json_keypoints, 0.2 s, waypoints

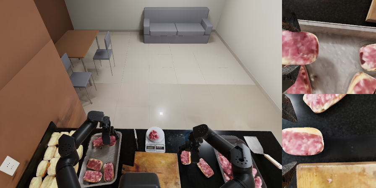R 425 -345 59, 0 0 -100, 8 100 0, 85. L 519 247 80, 0 0 -100, -14 99 0, 67. Camera -43 -23 1188, 70 3 -71, 3 -100 -1
{"right": {"points": [425.3, -345.1, 179.2, 420.9, -397.3, 59.2, 429.4, -292.6, 59.3]}, "left": {"points": [519.4, 247.3, 199.8, 512.9, 290.1, 79.7, 525.2, 204.0, 79.8]}}

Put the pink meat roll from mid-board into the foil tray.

{"right": {"points": [425.4, -344.9, 179.3, 420.8, -397.3, 59.2, 429.4, -292.2, 59.4]}, "left": {"points": [519.8, 246.8, 189.8, 513.8, 286.8, 69.7, 525.4, 206.0, 69.9]}}
